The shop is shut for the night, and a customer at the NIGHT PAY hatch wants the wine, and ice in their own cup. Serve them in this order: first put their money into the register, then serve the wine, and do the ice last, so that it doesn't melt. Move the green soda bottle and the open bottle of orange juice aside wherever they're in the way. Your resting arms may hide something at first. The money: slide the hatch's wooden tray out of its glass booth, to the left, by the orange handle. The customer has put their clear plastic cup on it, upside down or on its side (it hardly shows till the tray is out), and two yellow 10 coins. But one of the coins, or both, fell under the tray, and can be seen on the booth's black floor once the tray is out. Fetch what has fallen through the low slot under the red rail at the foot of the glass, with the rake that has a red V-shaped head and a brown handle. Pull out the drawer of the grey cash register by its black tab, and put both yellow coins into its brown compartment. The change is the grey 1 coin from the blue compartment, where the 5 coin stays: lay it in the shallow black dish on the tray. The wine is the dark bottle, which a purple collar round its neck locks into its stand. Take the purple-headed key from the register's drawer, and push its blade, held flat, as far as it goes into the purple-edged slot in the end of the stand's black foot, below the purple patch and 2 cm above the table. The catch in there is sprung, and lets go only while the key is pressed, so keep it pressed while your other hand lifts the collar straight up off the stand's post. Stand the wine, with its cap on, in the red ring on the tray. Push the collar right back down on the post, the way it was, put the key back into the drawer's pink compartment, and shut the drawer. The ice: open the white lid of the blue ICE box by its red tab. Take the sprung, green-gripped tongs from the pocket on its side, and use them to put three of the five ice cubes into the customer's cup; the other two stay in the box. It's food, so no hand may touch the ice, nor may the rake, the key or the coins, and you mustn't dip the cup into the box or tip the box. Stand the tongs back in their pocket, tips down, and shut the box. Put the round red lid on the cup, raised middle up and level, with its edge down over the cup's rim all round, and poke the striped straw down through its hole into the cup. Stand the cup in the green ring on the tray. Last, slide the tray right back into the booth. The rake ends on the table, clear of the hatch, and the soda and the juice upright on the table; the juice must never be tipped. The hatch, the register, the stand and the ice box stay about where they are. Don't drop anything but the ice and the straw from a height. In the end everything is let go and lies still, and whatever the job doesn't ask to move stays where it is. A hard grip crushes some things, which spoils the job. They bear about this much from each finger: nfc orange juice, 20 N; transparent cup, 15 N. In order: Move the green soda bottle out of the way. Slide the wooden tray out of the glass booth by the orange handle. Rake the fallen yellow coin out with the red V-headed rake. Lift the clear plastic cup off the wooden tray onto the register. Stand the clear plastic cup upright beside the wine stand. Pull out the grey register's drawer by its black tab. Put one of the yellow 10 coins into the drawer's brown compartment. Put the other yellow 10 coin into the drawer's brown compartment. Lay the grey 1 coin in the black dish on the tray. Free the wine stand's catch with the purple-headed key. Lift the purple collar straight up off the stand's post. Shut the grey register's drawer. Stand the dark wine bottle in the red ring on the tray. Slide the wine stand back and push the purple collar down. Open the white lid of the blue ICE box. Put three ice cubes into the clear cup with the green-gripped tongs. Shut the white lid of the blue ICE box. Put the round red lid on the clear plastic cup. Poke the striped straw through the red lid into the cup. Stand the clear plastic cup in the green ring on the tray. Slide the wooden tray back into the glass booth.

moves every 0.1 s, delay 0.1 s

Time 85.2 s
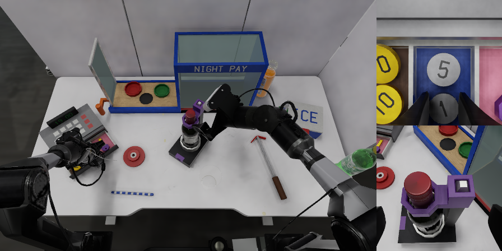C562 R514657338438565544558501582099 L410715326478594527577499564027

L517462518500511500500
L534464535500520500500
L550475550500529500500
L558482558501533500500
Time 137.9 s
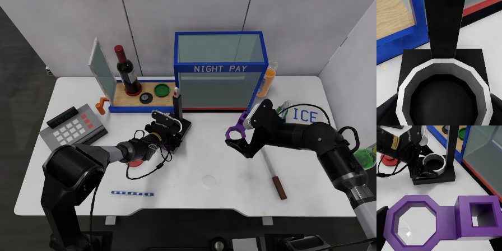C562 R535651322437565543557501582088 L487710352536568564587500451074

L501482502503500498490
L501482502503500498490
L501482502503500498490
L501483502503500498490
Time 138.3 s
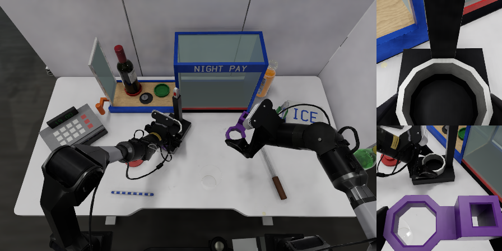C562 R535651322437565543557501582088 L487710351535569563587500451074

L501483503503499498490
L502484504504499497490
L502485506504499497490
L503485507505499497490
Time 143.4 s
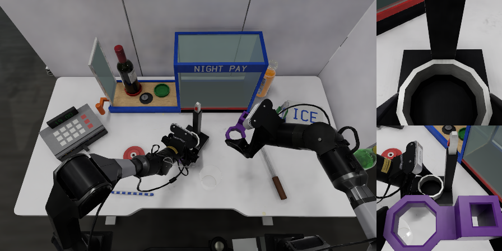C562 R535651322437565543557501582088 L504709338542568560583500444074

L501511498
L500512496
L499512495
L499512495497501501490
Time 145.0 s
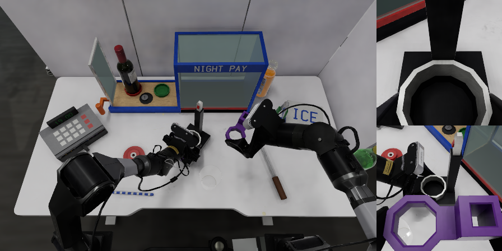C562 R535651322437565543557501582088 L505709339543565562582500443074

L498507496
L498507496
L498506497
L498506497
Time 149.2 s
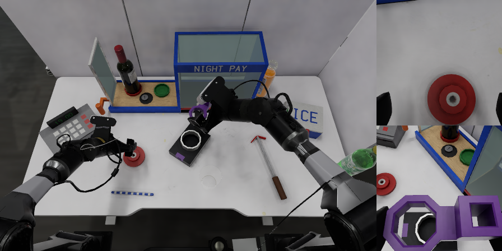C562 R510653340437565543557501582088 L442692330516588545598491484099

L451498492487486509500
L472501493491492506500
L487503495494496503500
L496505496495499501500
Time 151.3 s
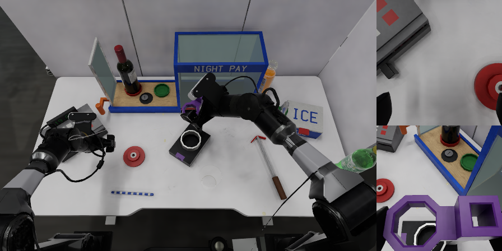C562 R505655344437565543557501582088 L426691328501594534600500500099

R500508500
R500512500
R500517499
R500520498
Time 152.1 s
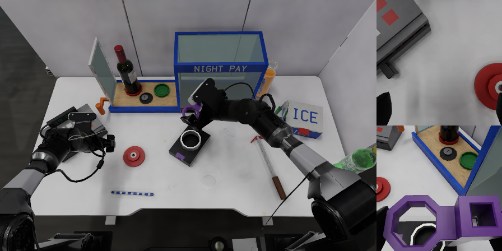C562 R505661345437564544557500582088 L426691328501594534600500500099

R501528499
R501523499
R501519499497500499500
R501514499497500499500
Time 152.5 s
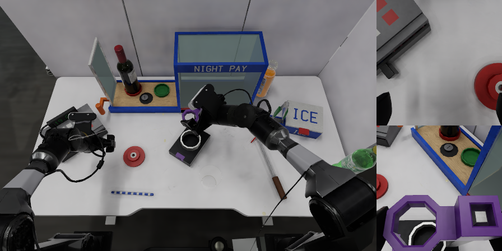C562 R505665345437563544557499582088 L426691328501594534600500500099

R501512498
R501511498
R502511499
R501509498
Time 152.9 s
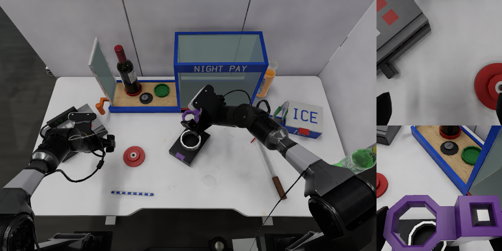C562 R505667345437564544557500582088 L426691328501594534600500500099

R501507498
R500503498
R501503498
R501503498
R500503498
R500503498
R500503498
R500503498
R500502498
R501502498
R501502498
R500502498
R500502498
R500502498
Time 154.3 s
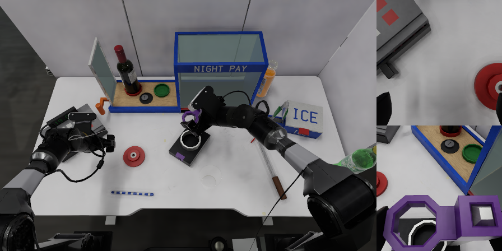C562 R505668345437564544557500582088 L426691328501594534600500500099

R501502499
R501502499
hold
R500499500500500499514
R500497500500500499512
R500494501501501500508
R499485506504501502500
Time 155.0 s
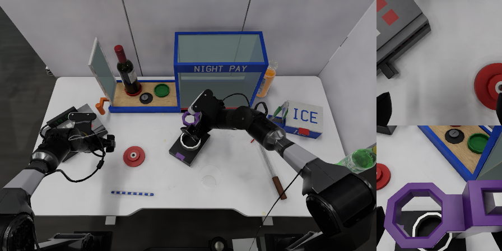C562 R505672343438568540556503583099 L426691328501594534600500500099

R505474502505501502500
R512464498505501502500
R518456493505501503500
R522451492506501503500
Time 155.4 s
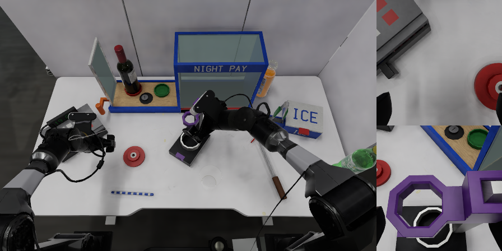C562 R508670341439569539557503582099 L426691328501594534600500500099

R538465495503508501492
R554481500500516500492
R569498507498524499485
R576507511497527498488
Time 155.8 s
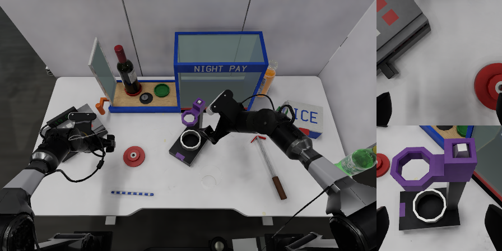C562 R521666337444571542564506576089 L426691328501594534600500500099

R578509514497529497484
R579509516498530497489
R579509517499530497484
R580509517499530496489
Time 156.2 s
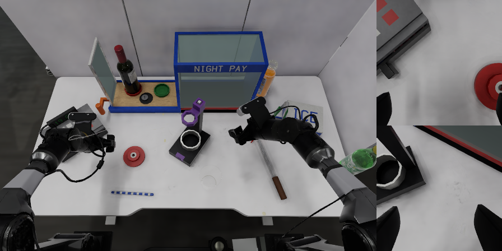C562 R547677336462580546585511551068 L426691328501594534600500500099

R580509518499530495487
R581510518499530495492
R582514518498530494500
R582516518497529494500
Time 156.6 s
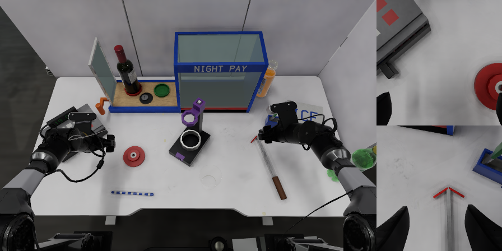C562 R573686337482587547598510519053 L426691328501594534600500500099

R580515517497528494500
R579512519498527494500
R567505521501523494500
R557500521502519494500
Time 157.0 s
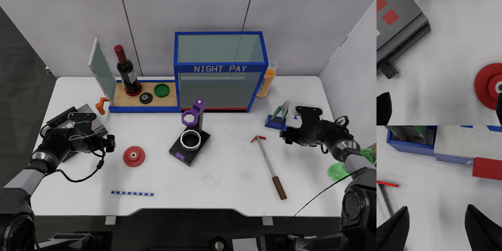C562 R597697337500593537599505486053 L426691328501594534600500500099

R536492520505511495500
R521486519507505496500
R511483517508501497500
R509482518508500497500
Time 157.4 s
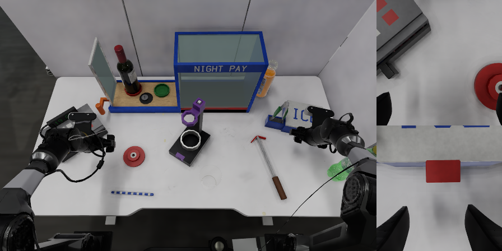C562 R606701337507594533596502474053 L426691328501594534600500500099

R509482518508500497500
R509482518508500497500
R507485515507500497500
R505490509504500498500
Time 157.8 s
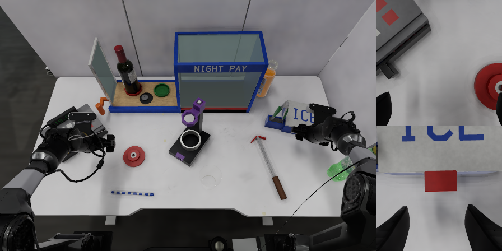C562 R608699340508593536596502473053 L426691328501594534600500500099

R503494504
R501496502
R500497500
hold
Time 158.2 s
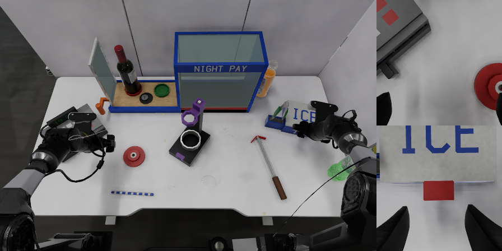C562 R609697342509592538596501474053 L426691328501594534600500500099

hold
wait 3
R501509503
R502518507
R503525510
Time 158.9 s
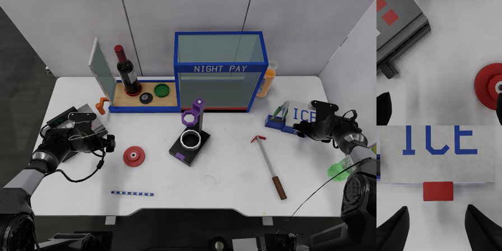C562 R609697342510592539596501474053 L426691328501594534600500500099

R504529512
R504526511
R504523510
R503515507
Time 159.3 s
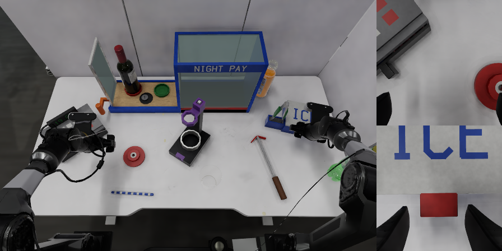C562 R609705345509592538597501474053 L426691328501594534600500500099

R502509504
R502505502
R501504501
R501505500
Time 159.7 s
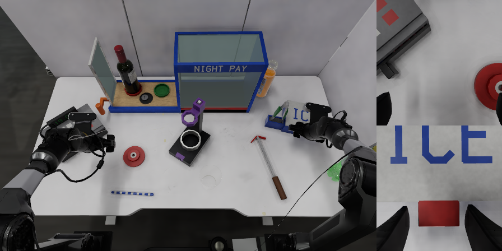C562 R610707346510592539597501474053 L426691328501594534600500500099

R501505500
R501504500500501500495
R501503500500501500495
R501502499500501500495
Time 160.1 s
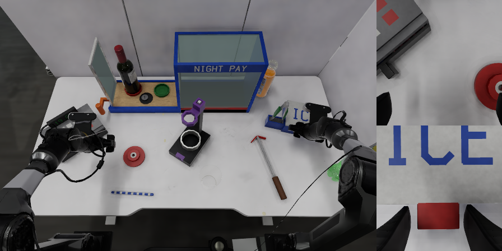C562 R610708347510592539596501474050 L426691328501594534600500500099

R500501499500500500495
R500501499500500500495
R499502499500500500495
R499501499500500500495
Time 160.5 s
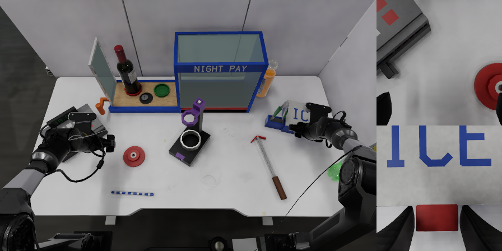C562 R610708347510591539596501473042 L426691328501594534600500500099

R499501498499500500495
R499501499499500500495
R499501499499500501495
R500501499500500501495
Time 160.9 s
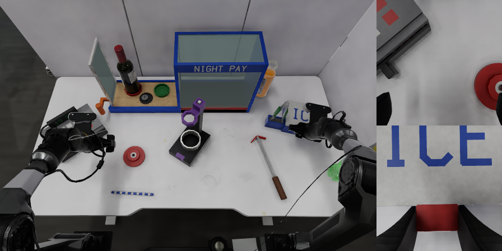C562 R610708347510591539596501473036 L426691328501594534600500500099

R500501499500500500495
R500488499500500500495
R500476500501500500508
R501464503502500500500
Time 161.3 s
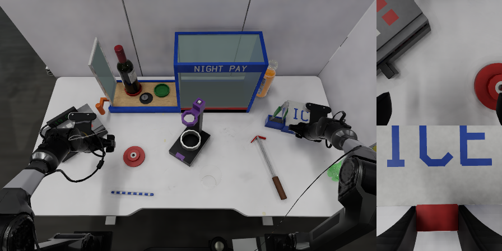C562 R610708347510591539596501473036 L426691328501594534600500500099

R502454508504501500500
R503451514505501500500
R504450519506501500500
R505449526507501499500
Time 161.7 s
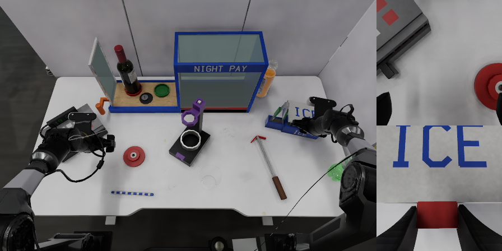C562 R611699347510592538597500475036 L426691328501594534600500500099

R507448532508501499500
R508450538510501498500
R509455542510501498500
R509463545510501499500
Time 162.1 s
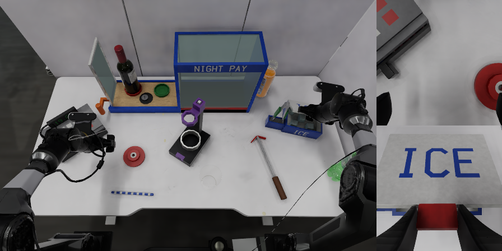C562 R613687354510592539597500474036 L426691328501594534600500500099

R509468547510501499500
R509474548509501499500
R509480547508500499500
R508487544507500499500
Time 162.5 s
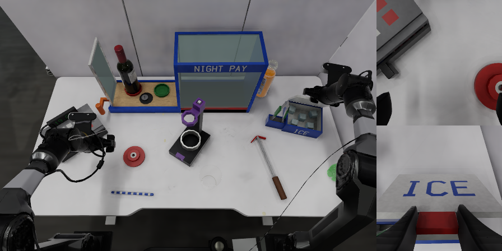C562 R616678368512589545597500474036 L426691328501594534600500500099

R507492540505500500500
R505496534504500500500
R504500529503500500500
R503502525
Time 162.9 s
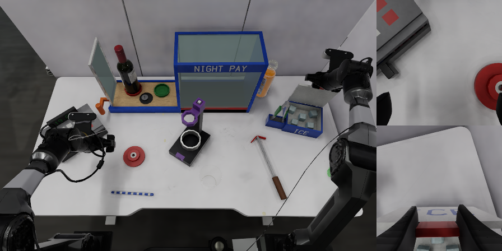C562 R620676380513586549596500474036 L426691328501594534600500500099

R502503522502500500500
R500504514
R498503508
R498502504
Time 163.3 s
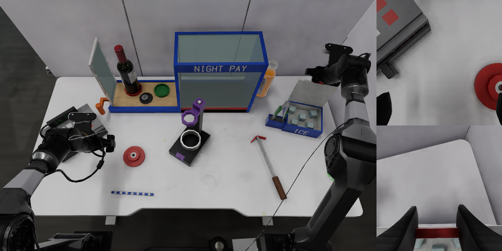C562 R621677386514585551596501473036 L426691328501594534600500500099

R498502502
R498502502
R498502502
R498502501500500501516
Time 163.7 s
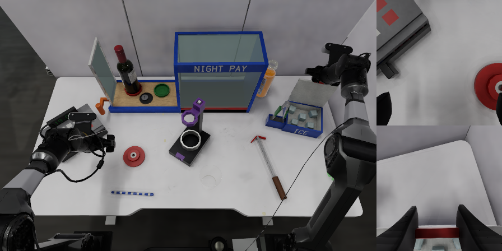C562 R621677386514585551596501473036 L426691328501594534600500500099

R499502501500500501516
R499499501500500500509
R499495500
R499495500
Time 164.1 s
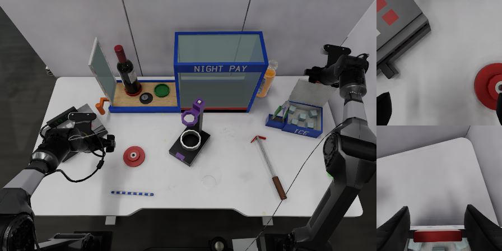C562 R621679387513585550596501473052 L426691328501594534600500500099

R499495500
R499495500
R499496500
R499496500
R499496500
R499496500
R500497500
R500498500
hold
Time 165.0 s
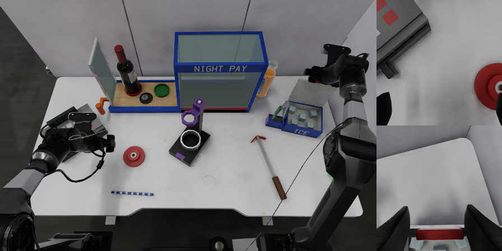C562 R621678387513585551596501473052 L426691328501594534600500500099

hold
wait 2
R498488493
R496476485
R488476471500504496500
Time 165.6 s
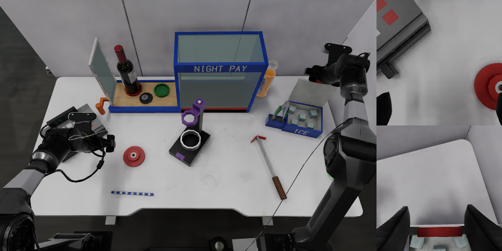C562 R621675386513585551596501473052 L426691328501594534600500500099

R481484461499509492500
R475497459502510489500
R474504461505509488500
R473507461510505489500
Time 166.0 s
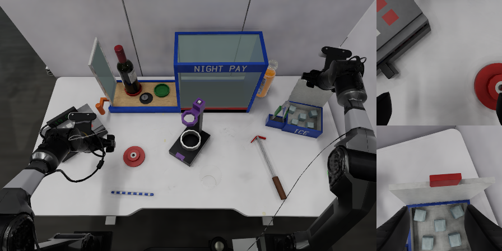C562 R613669373525583550593493465052 L426691328501594534600500500099

R473507461513501491500
R470508460517496498500
R466510459519491504500
R462518462519488513500
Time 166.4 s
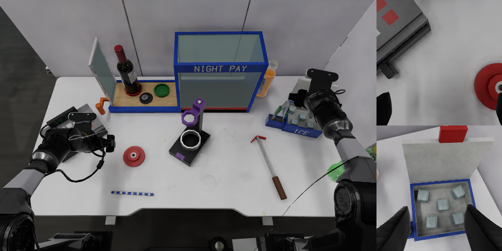C562 R604671358532573560592490463052 L426691328501594534600500500099

R459524466519486519500
R466531483517487522500
R475534497515490524500
R485528506512495515500
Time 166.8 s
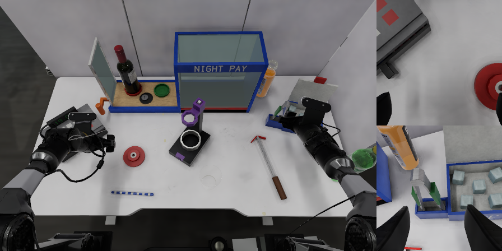C562 R591679348508563578596516477052 L426691328501594534600500500099

R492525509510499507500
R499520508507503498500
R501517507505504493500
R501516505502505488500
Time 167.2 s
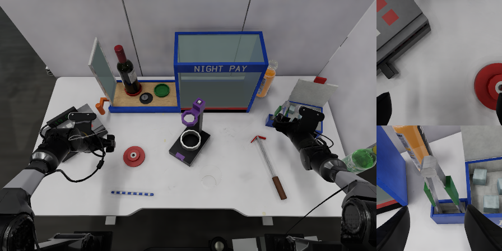C562 R588686351502553585595526481052 L426691328501594534600500500099

R502517504500506485500
R502518503497507483500
R503518502495508481500
R504514501496506486500
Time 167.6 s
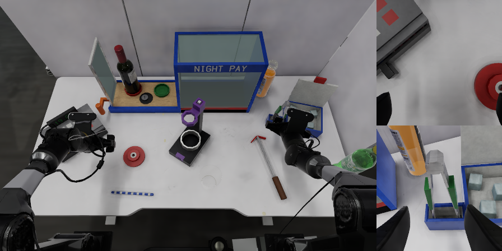C562 R586689353514552585597512477052 L426691328501594534600500500099

R506508501498504492500
R505504501499502497500
R504504501
R503504501
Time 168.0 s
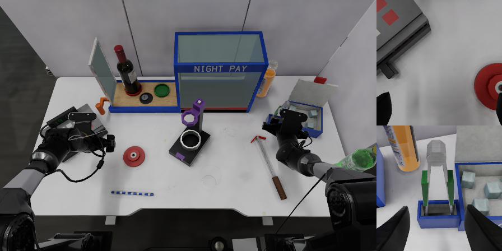C562 R586691353521552583597503474052 L426691328501594534600500500099

R503504501
R503503501
R502502501
hold
